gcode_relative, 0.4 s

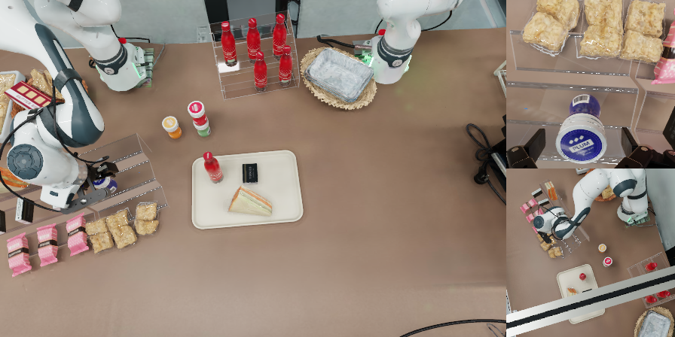R 501 39 162, -24 -9 -97, 41 -91 -2, 89. Camera 859 542 1054, -38 -3 -92, 4 100 -5

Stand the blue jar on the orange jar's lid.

G91 G1 X0.1 Y0.1 Z0.3 A-0.4 B0.0 C0.0 S44.4
